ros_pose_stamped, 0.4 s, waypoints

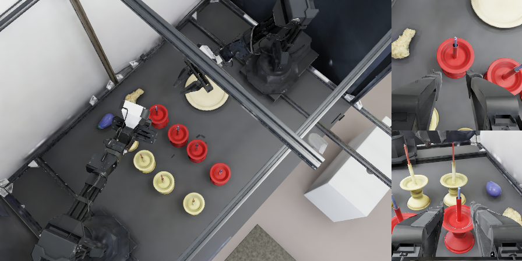R 167 -112 190, 21 97 -15, 98 -22 -1, 29. L 162 56 217, 26 -66 -71, -93 -37 0, 26. Camera -250 230 1462, 20 -20 -96, -72 -69 0
right_pose: {position: {x: 0.1672, y: -0.1121, z: 0.1901}, orientation: {x: -0.593, y: -0.471, z: -0.506, w: 0.412}}
right_gripper: {position: 0.0290}
left_pose: {position: {x: 0.1619, y: 0.0564, z: 0.2167}, orientation: {x: 0.765, y: -0.517, z: 0.317, w: 0.215}}
left_gripper: {position: 0.0258}

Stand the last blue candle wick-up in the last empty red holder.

right_pose: {position: {x: 0.1669, y: -0.1127, z: 0.1897}, orientation: {x: -0.594, y: -0.471, z: -0.506, w: 0.411}}
right_gripper: {position: 0.0298}
left_pose: {position: {x: 0.1564, y: 0.0703, z: 0.2316}, orientation: {x: 0.766, y: -0.523, z: 0.311, w: 0.209}}
left_gripper: {position: 0.0262}
